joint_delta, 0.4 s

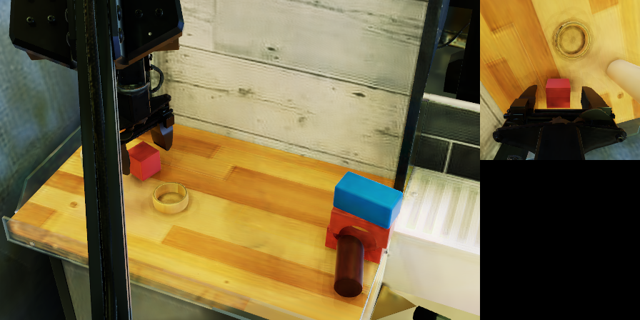R joints 33 49 -22 2 61 -42, 372 237 32, 0 0 -100, -96 29 0, 55. Camera -144 -138 534, 70 33 -64, 43 -90 0

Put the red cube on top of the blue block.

R500513509501484499496
